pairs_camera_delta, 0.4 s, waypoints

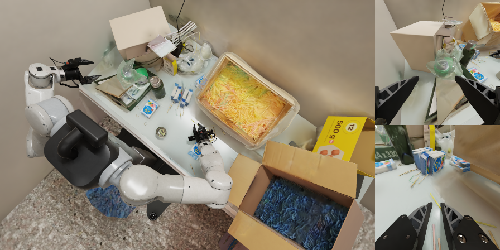R 55 7 1237, -24 -64 73, 96 -28 6, 21. L -495 -295 1081, 70 -29 65, 51 84 -18, 82. Camera 1231, 0 -20 -98

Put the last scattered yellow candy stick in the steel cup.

R: position x=+7 y=-2 z=-1 rotation rx=-0.7 ry=-1.2 rz=-9.3 grip=+1
